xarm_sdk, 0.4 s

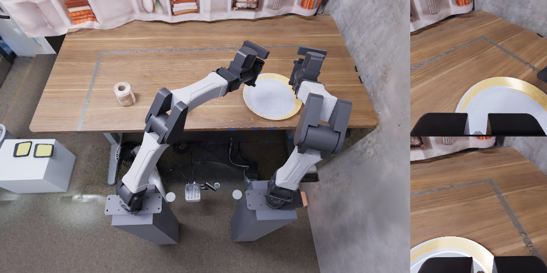R 459 -392 112, 84 -24 -49, -28 -96 0, 0. L 458 -218 130, 66 -60 -44, -67 -75 2, 0. Camera -200 0 852, 48 -1 -88, -3 -100 0
right.set_servo_cartesian([459.0, -391.9, 112.1, -179.4, -60.9, -16.7])
right.set_gripper_position(0)
left.set_servo_cartesian([457.5, -217.6, 129.7, 177.5, -63.6, -39.5])
left.set_gripper_position(0)

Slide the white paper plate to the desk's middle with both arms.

right.set_servo_cartesian([454.6, -398.8, 71.7, -179.4, -58.4, -18.5])
left.set_servo_cartesian([456.5, -247.9, 78.4, 179.4, -60.2, -46.0])
